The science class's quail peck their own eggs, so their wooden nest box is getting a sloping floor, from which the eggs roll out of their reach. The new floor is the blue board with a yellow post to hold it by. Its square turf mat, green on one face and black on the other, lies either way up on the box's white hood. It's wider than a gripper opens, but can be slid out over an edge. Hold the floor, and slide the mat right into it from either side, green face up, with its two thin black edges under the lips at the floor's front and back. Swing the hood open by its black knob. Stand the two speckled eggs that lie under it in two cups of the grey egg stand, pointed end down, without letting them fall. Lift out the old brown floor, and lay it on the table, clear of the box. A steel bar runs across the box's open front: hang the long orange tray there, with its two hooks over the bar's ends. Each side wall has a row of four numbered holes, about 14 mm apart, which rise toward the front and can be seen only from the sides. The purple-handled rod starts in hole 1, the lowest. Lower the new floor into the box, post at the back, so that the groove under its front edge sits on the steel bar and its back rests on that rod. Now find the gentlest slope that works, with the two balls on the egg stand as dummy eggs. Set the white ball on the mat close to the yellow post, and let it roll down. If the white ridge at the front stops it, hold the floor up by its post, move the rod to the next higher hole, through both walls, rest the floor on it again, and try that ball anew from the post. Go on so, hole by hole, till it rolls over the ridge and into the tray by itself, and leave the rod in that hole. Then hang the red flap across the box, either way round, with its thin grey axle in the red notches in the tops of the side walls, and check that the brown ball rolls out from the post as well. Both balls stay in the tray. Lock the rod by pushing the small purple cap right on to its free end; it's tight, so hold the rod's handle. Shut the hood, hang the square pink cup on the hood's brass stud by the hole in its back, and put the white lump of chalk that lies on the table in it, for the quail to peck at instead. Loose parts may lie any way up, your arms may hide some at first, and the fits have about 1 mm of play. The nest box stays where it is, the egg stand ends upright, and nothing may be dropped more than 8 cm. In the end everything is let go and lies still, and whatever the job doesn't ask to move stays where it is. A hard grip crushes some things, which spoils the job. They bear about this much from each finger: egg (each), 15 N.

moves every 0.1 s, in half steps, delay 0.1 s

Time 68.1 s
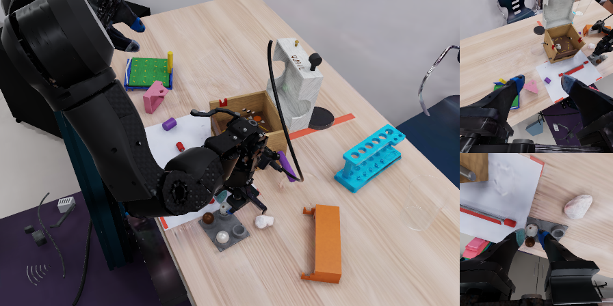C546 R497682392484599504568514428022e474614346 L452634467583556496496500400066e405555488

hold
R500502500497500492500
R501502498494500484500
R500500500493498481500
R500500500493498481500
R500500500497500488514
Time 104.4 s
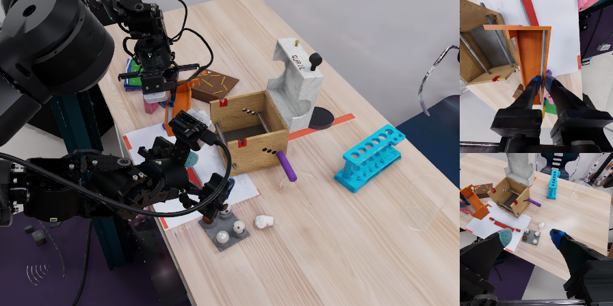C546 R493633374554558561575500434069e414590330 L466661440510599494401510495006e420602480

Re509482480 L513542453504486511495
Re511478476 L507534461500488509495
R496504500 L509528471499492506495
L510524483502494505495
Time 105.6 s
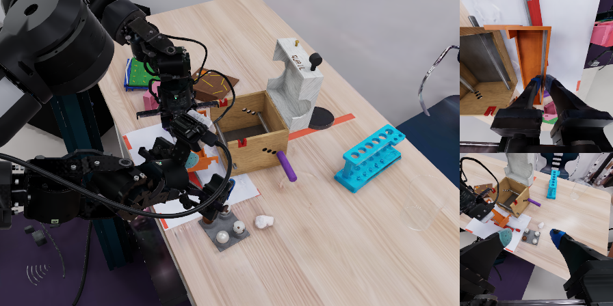C546 R493634374554558561575500434069e416588327 L472674429500600498402500481006e433612467

hold
Le494508493
Le494508493
L496502498
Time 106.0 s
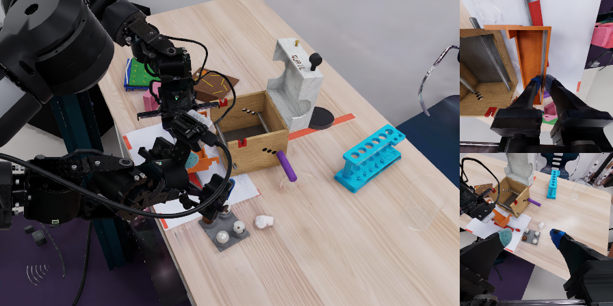C546 R493634374553558561575500434069e416587326 L472674428501600498402500480006e433612466

hold
hold
hold
hold
hold
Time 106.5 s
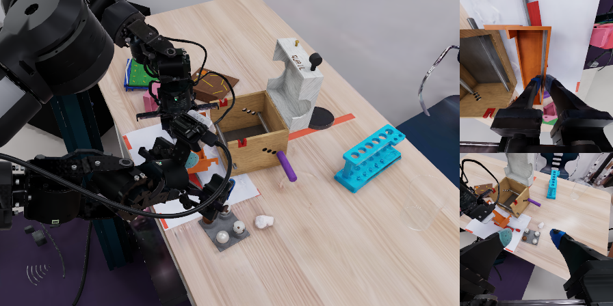C546 R493634374554558561575500434069e416587326 L472674428500600498402500480006e432613466

hold
L508502502
L515502505
L518502504
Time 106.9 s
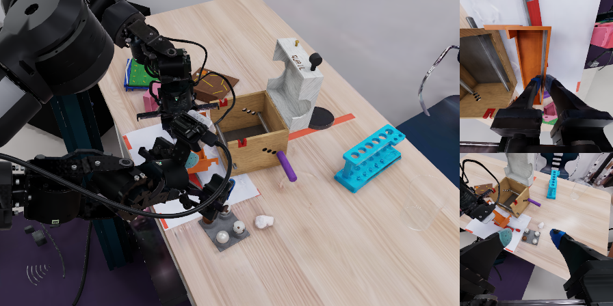C546 R493634374554558561575500434069e416587326 L472675429500600498402499481006e432613466

L521500503
L519498502
L515498496
L514498489
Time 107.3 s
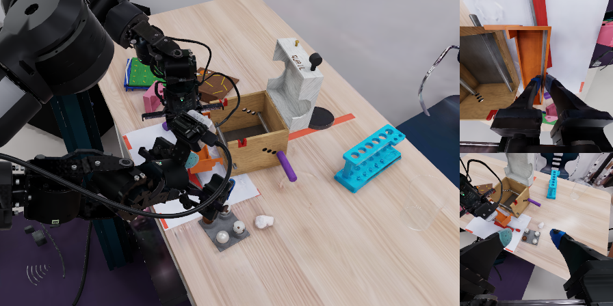C546 R493634374554558561575500434069e416587326 L474675429499600499402499480006e434613465

L510496487
L508496493
L506498496
L506498496
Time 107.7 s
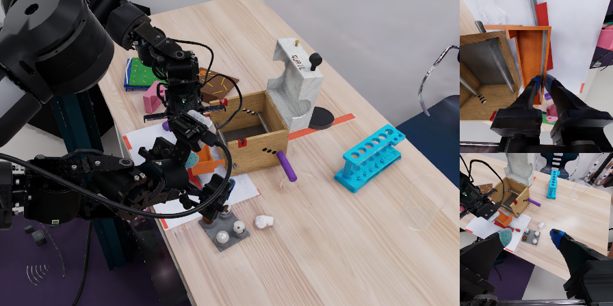C546 R493634374554558561575500434069e416587326 L475675428499600499402499481006e435613464

L504498497
L504498497
L504498497
L504498497
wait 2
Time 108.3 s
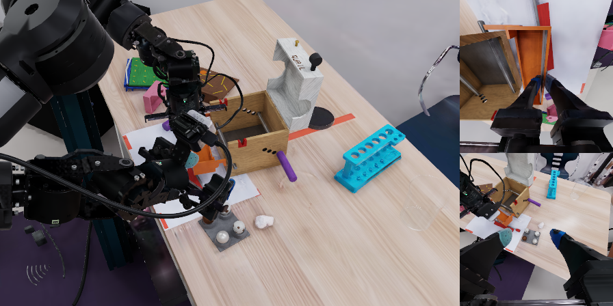C546 R493634374554558561575500434069e416587326 L476675428500600499402500480006e435613464

hold
L505498498
L512498499
L513496500
L515494500
L521500499498488499495
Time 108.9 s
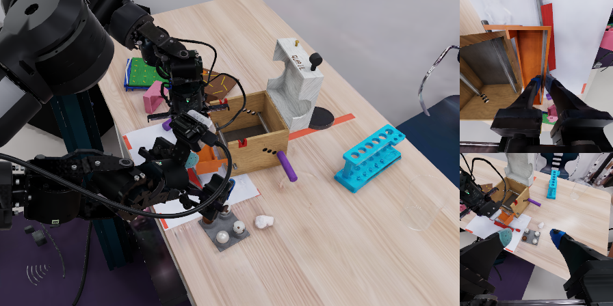C546 R493634374554558561575500434069e416587326 L477675428500600499402499480006e436613463

L524504496496478498495
L516504494496484498495
L504508497
L498514499
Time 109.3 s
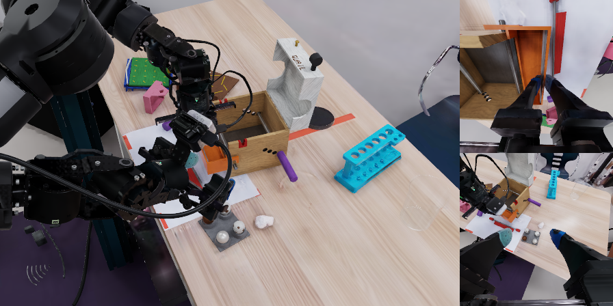C546 R493634374554558561575500434069e416587326 L481675428501600497404500471006e438613462

L498518499
L498516499
L497514501
L497514501
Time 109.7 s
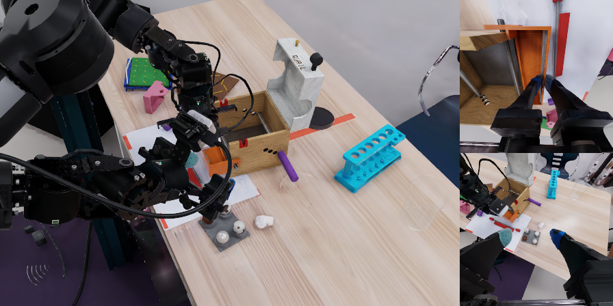C546 R493634374554558561575500434069e416587326 L482677428502600496405500470006e438613461

L497510501
L496506503
L496504503
L496504503
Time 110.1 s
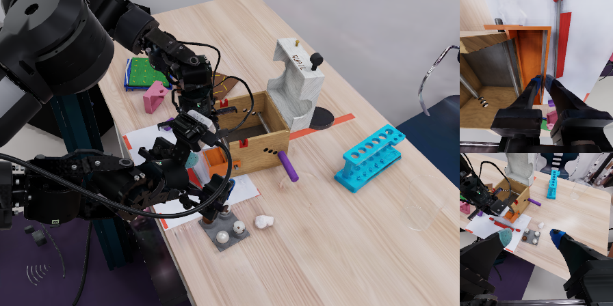C546 R493634374554558561575500434069e416587326 L482678428502600496405500470006e438613461

L496504503
L496504503
L496502503
L498502504
hold
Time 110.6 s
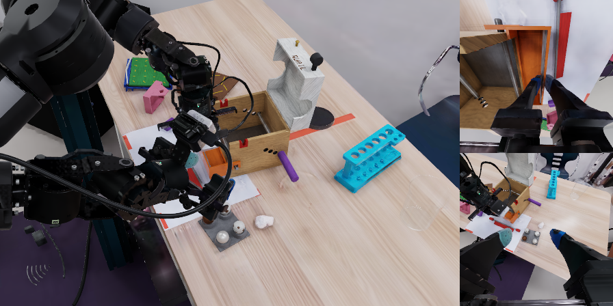C546 R493634374554558561575500434069e416587326 L482679428502600496405501470006e438614461

L497502501501500503514
L497502501501500503514
L499500502500500500510
hold
hold
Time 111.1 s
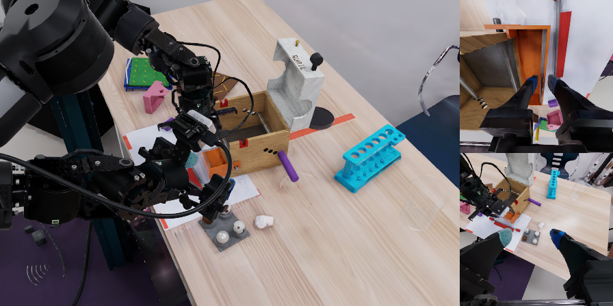C546 R493634374554558561575500434069e416587326 L482679428501600496404500470018e438613461

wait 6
L498466499
L497430501
L499434522495490491500
L494454541493482486500
L480478570493472486500
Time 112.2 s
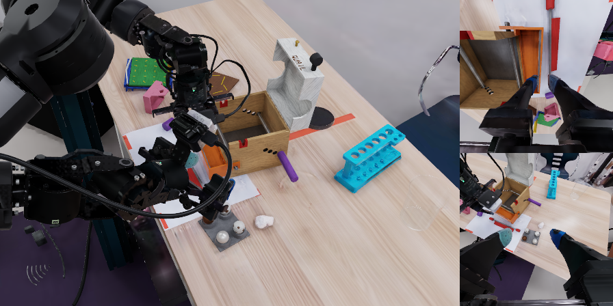C546 R493634374554558561575500434069e416587326 L480669429504600494406501467018e435612465

L472490573490470484500e427470563
L475500554495480491500e451474543
L476500557497480492505
L475496559489476486506
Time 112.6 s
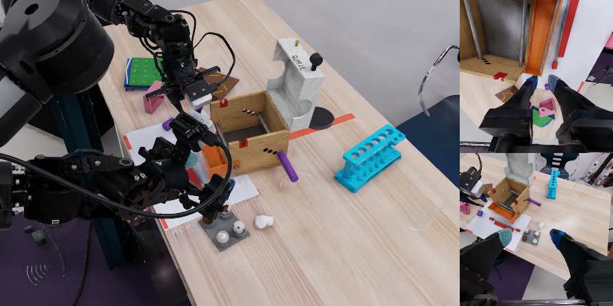C546 R493634374554558561575500434069e416587326 L477666440515598489413508452019e424607475

L478498552495480491500
L473500558496478494500
L476494557489474486500
L477500553497480492500
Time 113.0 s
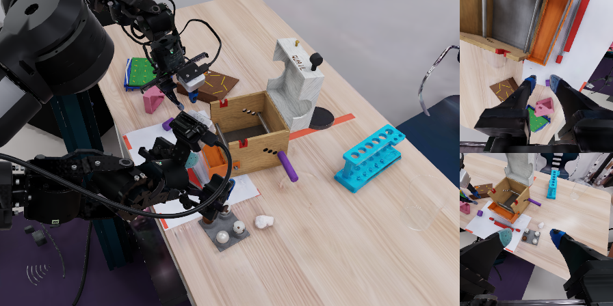C546 R493634374554558561575500434069e416587326 L474665449527595484422512439024e414602480

L469502556496480494500
L474496556489474486500
L475498554496480494500
L470502554495480496506
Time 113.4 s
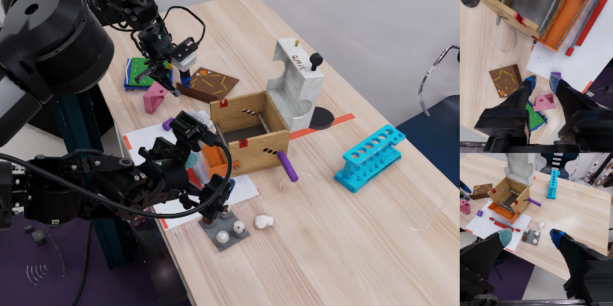C546 R493634374554558561575500434069e416587326 L471664460537592484433514427024e404595483

L477496560489474486506
L475502559498480495500
L469504561498480495500
L475496563489472486500
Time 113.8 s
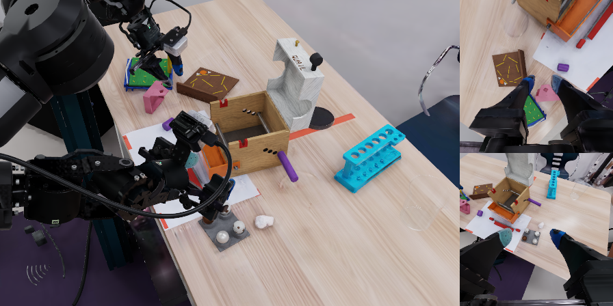C546 R493634374554558561575500434069e416587326 L467662468546587483444514418029e399588485

L473502558498478495500
L468504558498480495500
L474496561489474486500
L473502558498480495500
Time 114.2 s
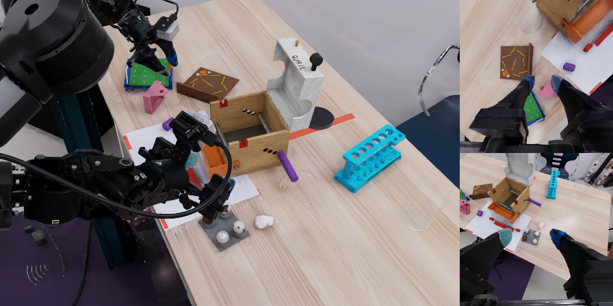C546 R493634374554558561575500434069e416587326 L464661477557581484459511409029e396582485

L473504558498480495506
L476498562489474486506
L474504552496482494500
L471512553495482496500
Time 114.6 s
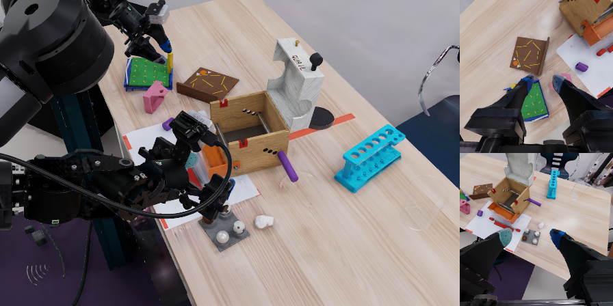C546 R493634374554558561575500434069e416587326 L460660489565575490475509404035e394579486

L476512555490476489500
L476516551496480494500
L479518536494484493500
L484516534491484491500
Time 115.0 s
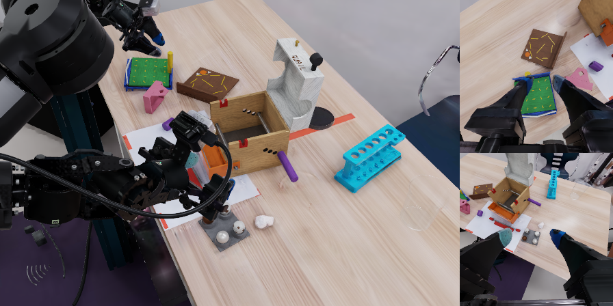C546 R493634374554558561575500434069e416587326 L456661498571570496488506401035e394580485

L480518537494484495500
L486514531496486494500
L490510517497490496500e493520490
L497512512496494498500e495522491
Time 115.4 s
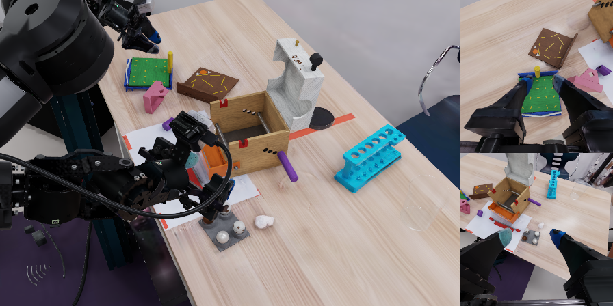C546 R493634374554558561575500434069e416587326 L454663504575566499497503400035e394584484

L500516509496494498500
L500520509
L507514508499496497500
L510512511
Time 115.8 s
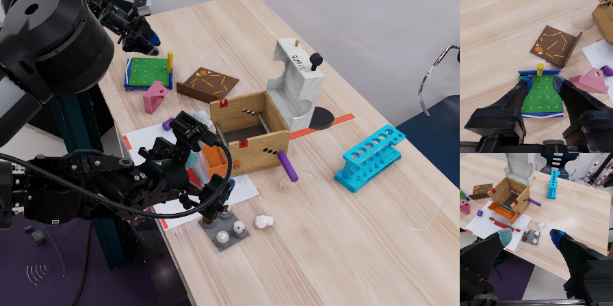C546 R493634374554558561575500434069e416587326 L453666506575566500500500400035e394587483

L510510511499496497500
L508506511
L506502505
L505500504
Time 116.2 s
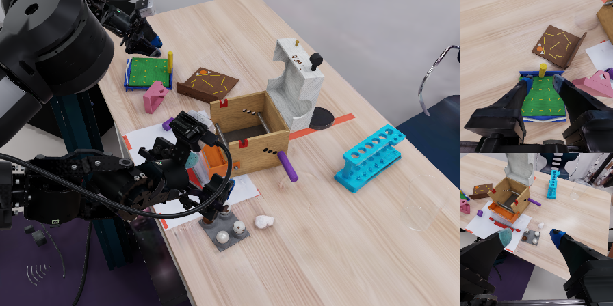C546 R493634374554558561575500434069e416587326 L454668507576565501502500400035e395590482

L505498504
L503498504
L503498504
hold
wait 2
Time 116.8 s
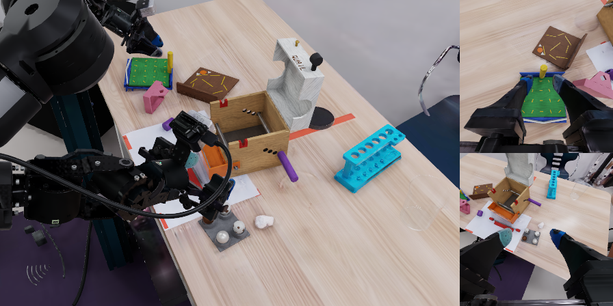C546 R493634374554558561575500434069e416587326 L455668507576565501502500400035e395591482

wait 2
L507508499
L514512498500498500500
L520512496
L517510497
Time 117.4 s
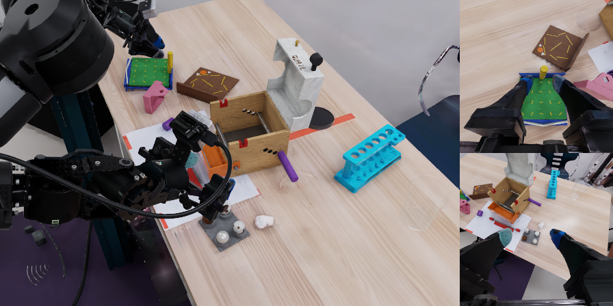C546 R493634374554558561575500434069e416587326 L456669507576565502503500400035e396592482

L515508500
L513508500501498498500
L514510498
L511508496
